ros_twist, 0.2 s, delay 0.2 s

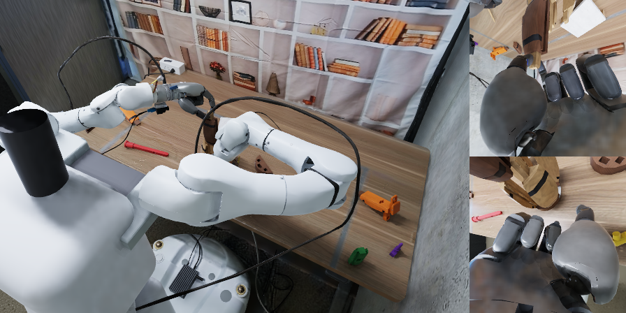R 396 -82 104, 80 2 -60, 39 -79 48, 46, tips -65 -136 233, -63 -194 232, -28 -136 138, -7 -141 132, 7 -152 120. L 451 7 299, 10 -50 -86, 99 11 5, 8, tips -58 158 216, -60 178 218, -32 148 126, -15 158 120, 5 162 111. Camera -231 -439 965, 60 31 -73, 46 -89 0

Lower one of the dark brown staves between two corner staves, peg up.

right_twist: {linear: {x: 0.000, y: 0.000, z: 0.000}, angular: {x: 0.00, y: 0.00, z: 0.00}}
right_gripper: {position: 0.049}
right_thumb: {thumb_x: 0.000, thumb_y: 0.000, thumb_z: 0.000}
right_index: {index_x: 0.000, index_y: 0.000, index_z: 0.000}
right_middle: {middle_x: 0.000, middle_y: 0.000, middle_z: 0.000}
right_ring: {ring_x: 0.000, ring_y: 0.000, ring_z: 0.000}
right_little: {little_x: 0.000, little_y: 0.000, little_z: 0.000}
left_twist: {linear: {x: -0.005, y: -0.001, z: -0.022}, angular: {x: 0.00, y: 0.00, z: 0.00}}
left_gripper: {position: 0.000}
left_thumb: {thumb_x: 0.000, thumb_y: 0.000, thumb_z: 0.000}
left_index: {index_x: 0.000, index_y: 0.000, index_z: 0.000}
left_middle: {middle_x: 0.000, middle_y: 0.000, middle_z: 0.000}
left_ring: {ring_x: 0.000, ring_y: 0.000, ring_z: 0.000}
left_little: {little_x: 0.000, little_y: 0.000, little_z: 0.000}
